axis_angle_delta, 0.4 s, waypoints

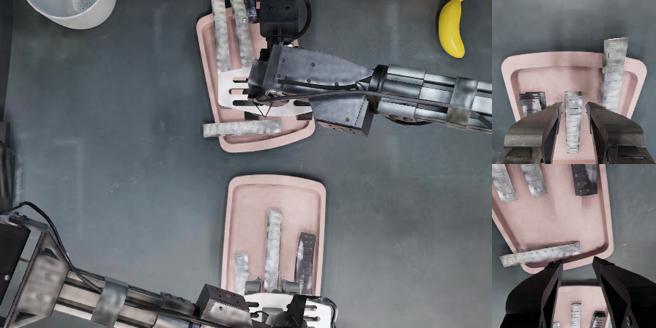R 108 -29 70, -1 -1 -100, 0 -100 1, 30. L -147 -22 22, 17 1 -99, 2 100 1, 27. Camera -8 -11 854, 5 3 -100, 2 -100 -3

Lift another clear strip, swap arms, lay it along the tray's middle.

right position: -1.4 0.2 -0.2; rotation: 0.93 -0.04 0.36 0.2; gripper: 3.0
left position: 0.2 1.8 5.7; rotation: -0.54 -0.82 0.21 0.7; gripper: 2.7
